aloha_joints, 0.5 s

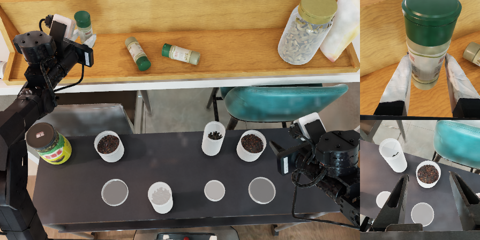R joints 22 75 -49 12 1 1, 277 -212 137, 75 32 -58, 39 -92 0, 51. L joints -1 120 -82 -20 -15 10, 550 274 179, 93 -28 -23, -32 -94 -12, 36. Camera 6 15 776, 45 1 -89, 2 -100 -1
[-0.012, 2.090, -1.438, -0.345, -0.264, 0.176, 0.36, 0.389, 1.305, -0.858, 0.202, 0.014, 0.011, 0.51]

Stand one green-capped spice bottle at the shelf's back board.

[-0.059, 2.310, -1.607, -0.420, 0.060, -0.032, 0.00, 0.385, 1.305, -0.857, 0.200, 0.016, 0.010, 0.52]
